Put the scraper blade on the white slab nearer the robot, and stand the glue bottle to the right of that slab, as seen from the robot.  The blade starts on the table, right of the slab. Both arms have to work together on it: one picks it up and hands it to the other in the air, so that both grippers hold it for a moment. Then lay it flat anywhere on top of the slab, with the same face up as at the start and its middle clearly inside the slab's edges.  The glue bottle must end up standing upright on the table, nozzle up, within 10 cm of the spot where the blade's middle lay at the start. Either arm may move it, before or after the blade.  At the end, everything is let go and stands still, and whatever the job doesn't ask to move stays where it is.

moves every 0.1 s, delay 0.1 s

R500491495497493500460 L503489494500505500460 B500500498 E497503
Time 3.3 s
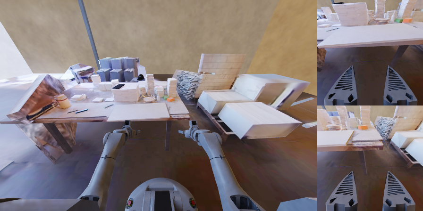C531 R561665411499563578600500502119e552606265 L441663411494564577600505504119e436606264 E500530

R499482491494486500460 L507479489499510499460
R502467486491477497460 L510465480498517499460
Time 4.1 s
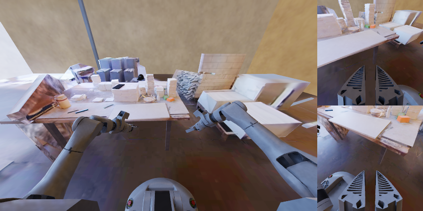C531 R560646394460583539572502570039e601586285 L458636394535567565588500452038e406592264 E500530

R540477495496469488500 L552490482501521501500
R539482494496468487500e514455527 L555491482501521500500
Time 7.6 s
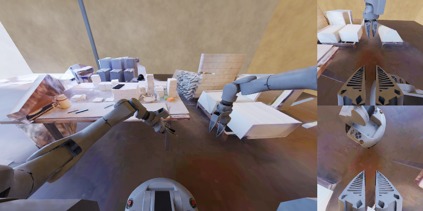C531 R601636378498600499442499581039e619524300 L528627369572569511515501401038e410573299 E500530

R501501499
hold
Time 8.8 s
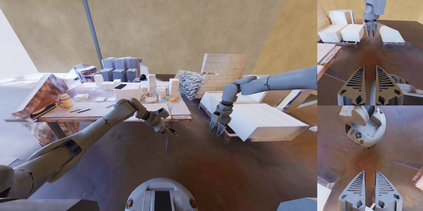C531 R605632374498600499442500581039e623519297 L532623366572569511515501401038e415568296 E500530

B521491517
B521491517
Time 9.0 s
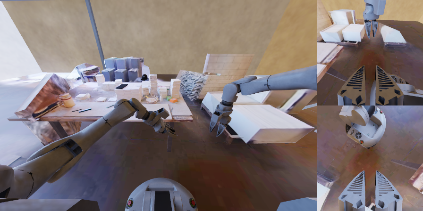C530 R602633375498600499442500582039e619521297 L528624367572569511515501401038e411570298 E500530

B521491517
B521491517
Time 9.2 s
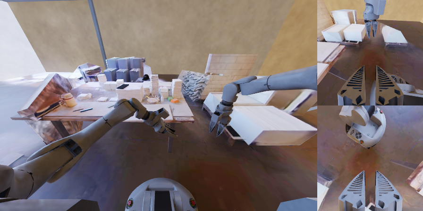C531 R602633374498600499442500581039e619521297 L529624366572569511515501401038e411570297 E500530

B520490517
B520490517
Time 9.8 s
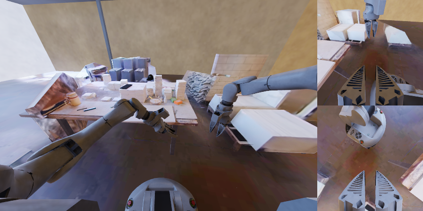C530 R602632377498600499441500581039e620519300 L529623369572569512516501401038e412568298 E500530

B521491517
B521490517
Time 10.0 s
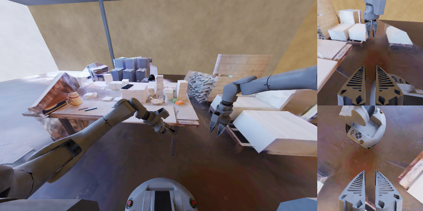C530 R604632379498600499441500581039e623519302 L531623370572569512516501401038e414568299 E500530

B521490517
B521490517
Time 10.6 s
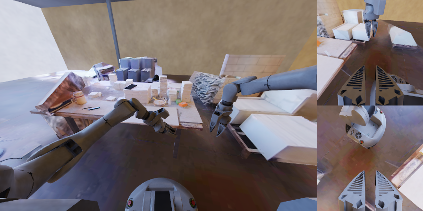C530 R606632377498600499441500581039e624520299 L533623369572569512515501401038e416569298 E500530

B520490517
B521490517
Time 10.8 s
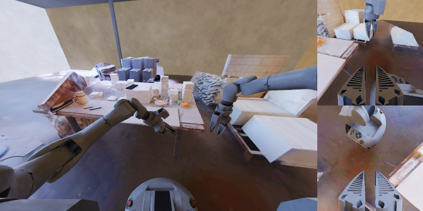C530 R598633377498600499442500582039e615521300 L525624370572569511514501401038e407570301 E500530

B521490517
B521490516
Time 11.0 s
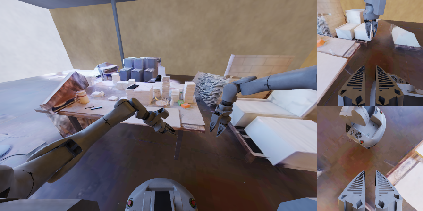C530 R601635380498600499441500581039e619523303 L528626371572569512516501401038e411572300 E500530

B521490516
B521490517
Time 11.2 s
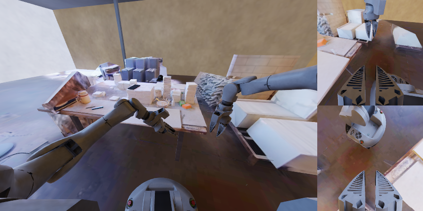C530 R603635375498600499442500581039e621522298 L530626367572569511515501401038e412571297 E500530

B520490517
B520490517
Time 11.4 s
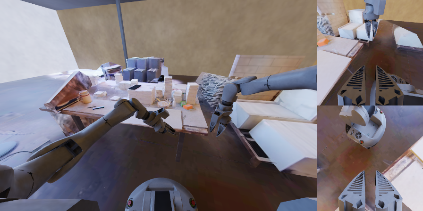C530 R602634375498600499441500581039e620521298 L529625367572569512515501401038e412570296 E500530

B520490517
B520490517
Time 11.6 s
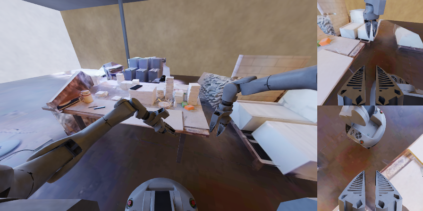C530 R602634377498600499442500581039e619522300 L528625369572569511515501401038e411571300 E500530

B521490517
B521490517
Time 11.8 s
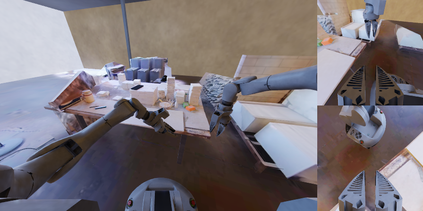C531 R600636375498600499442500581039e617524298 L527627368572569511515501401038e409573298 E500530

B521490517
B521490517
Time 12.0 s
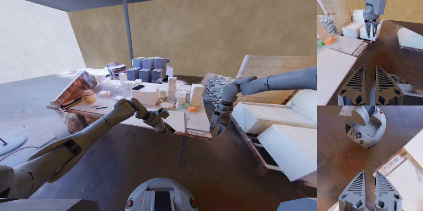C531 R604630379498600499441500581039e622518302 L531621371572569512516501401038e414567300 E500530

B520490517
B520490516
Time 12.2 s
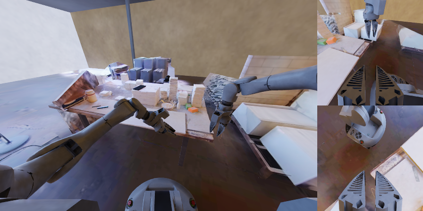C531 R601635377498600499441500581039e619522299 L528626368572569512515501401038e411571298 E500530

B520490516
B520490516
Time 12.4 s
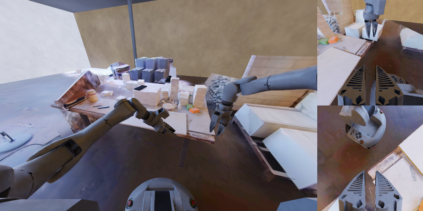C531 R603635378498600499441500581039e621522301 L530626370572569512516501401038e413571298 E500530

B520490517
B520490517
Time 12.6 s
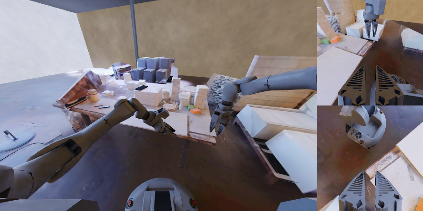C531 R599635377498600499442500581039e616523300 L525626369572569512515501401038e408572299 E500530

B520490517
B520490517
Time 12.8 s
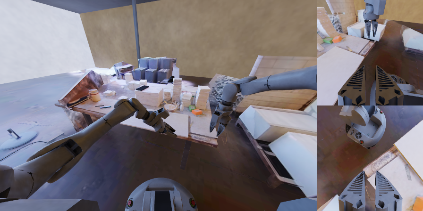C531 R601634377498600499441500581039e619521300 L528625368572569512516501401038e411570297 E500530

B521490517
B521490517
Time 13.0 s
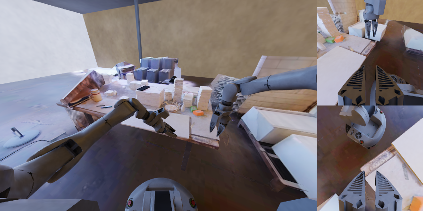C530 R599635380498600499441500580039e618523303 L526626371572569512516501401038e410572299 E500530

B521490517
B520490517
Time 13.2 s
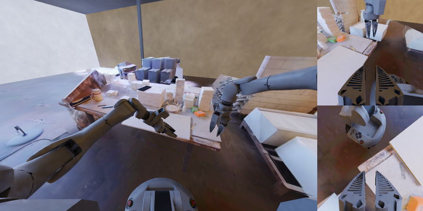C530 R602634376498600499442500581039e620522298 L529625368572569511515501401038e412571298 E500530

B520490517
B520490517
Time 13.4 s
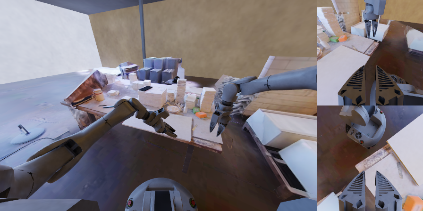C531 R602634376498600499442500581039e619521299 L529625368572569512515501401038e411570298 E500530

B520489517
B520489516
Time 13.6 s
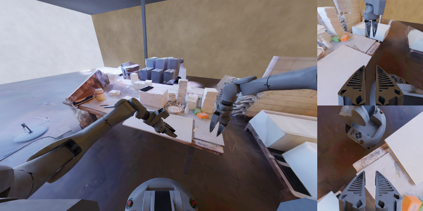C530 R601637377498600499442500582039e618525300 L528628370572569511514501401038e410574300 E500530

B520489516
B520490517
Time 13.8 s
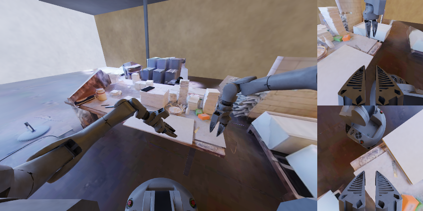C530 R604634380498600499442500581039e622522302 L531625372572569511515501401038e414571302 E500530

B520490517
B520490517
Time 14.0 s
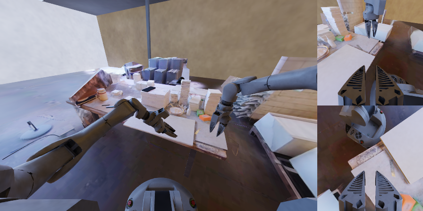C531 R599634382498600499440500580039e618521305 L526625373572569513517501401038e410570301 E500530

B520490517
B521490517
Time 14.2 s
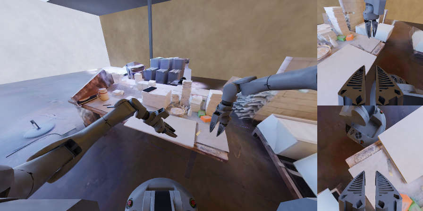C531 R602635377498600499441500581039e620523300 L528626368572569512516501401038e412572297 E500530

B521490517
B521491517
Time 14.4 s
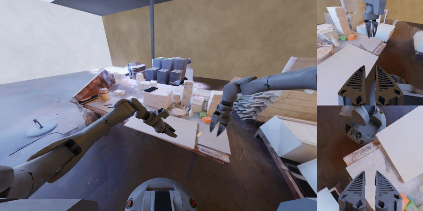C531 R602635377498600499442500581039e619522300 L528626369572569511515501401038e411571300 E500530

B521491517
B521492516
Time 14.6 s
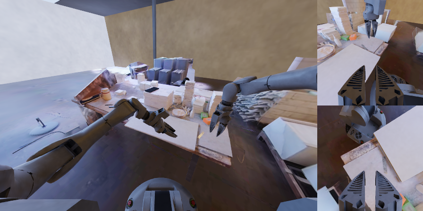C530 R602632378498600499442500581039e620520301 L529623370572569511515501401038e411569300 E500530

B521492517
B521492517
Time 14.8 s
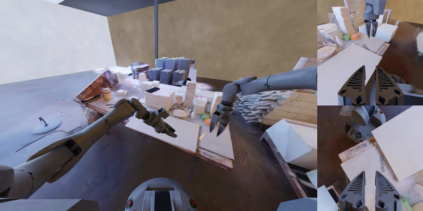C530 R602632377498600499441500581039e620519300 L529623369572569512515501401038e411568298 E500530

B521492517
B521492517
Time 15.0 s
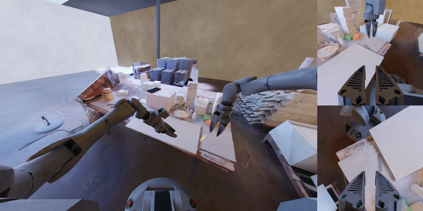C531 R600636376498600499442500581039e618523299 L527627368572569511515501401038e410572298 E500530

B521491517
B521491517
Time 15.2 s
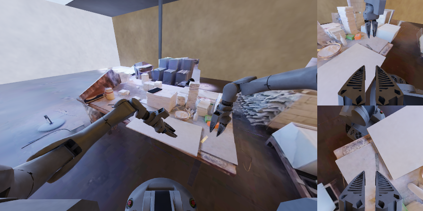C531 R601635373498600499442500581039e618523296 L527626365572569511515501401038e410571296 E500530

B521491517
B521492517
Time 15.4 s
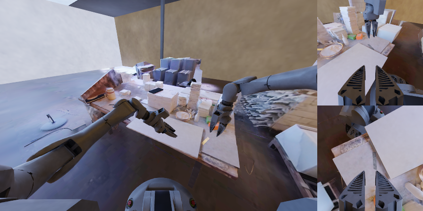C530 R601631380498600499441500581039e619518302 L528622371572569512516501401038e411567300 E500530

B517494511
B512496507
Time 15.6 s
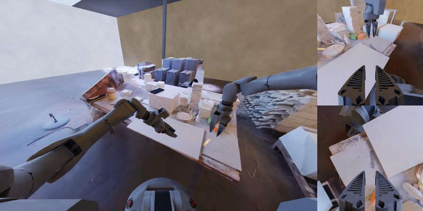C531 R601635376498600499442500581039e619523299 L528626368572569512515501401038e411572298 E500530

B508497503
B505498501
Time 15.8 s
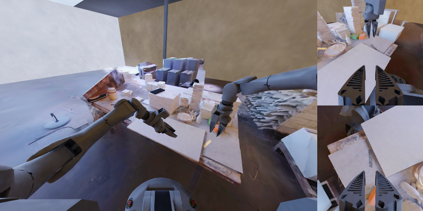C530 R602632376498600499442500582039e619520298 L528623369572569511514501401038e410569300 E500530

hold
hold
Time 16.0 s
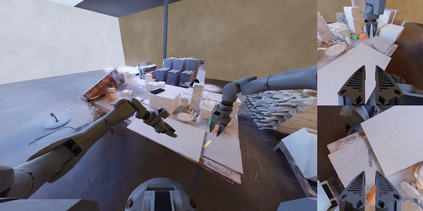C530 R602632376498600499443500582039e618520298 L528623368572569511514501401038e410569300 E500530

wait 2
R498505499500500500491
R497511498499499500491
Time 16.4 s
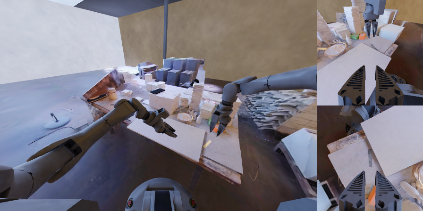C530 R601632376498600499442499582037e618520298 L528623368572569511514501401038e410569299 E500530

R496520496
R494526494499498499500
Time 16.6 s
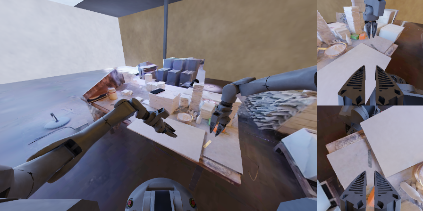C530 R601635376498600499442499582030e618521299 L528623368572569511514501401038e410569299 E500530

R494528493
R494528492
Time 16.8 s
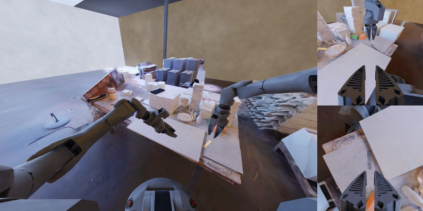C530 R599639375498600499441499581030e617522300 L528623368572569511514501401038e410569299 E500530

R497524492499499499500
R498519493
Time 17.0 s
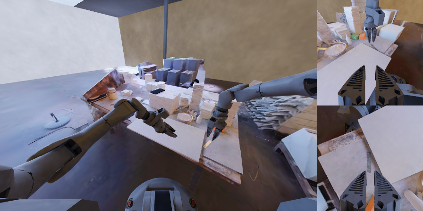C530 R597644375498600499441499580030e617524300 L528623368572569511514501401038e410569299 E500530

R500512495
R502506496
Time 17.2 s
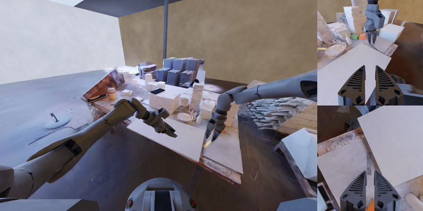C530 R597646374498600499440500580030e617525301 L528623368572569511514501401038e410569299 E500530

R502504498
R502503498
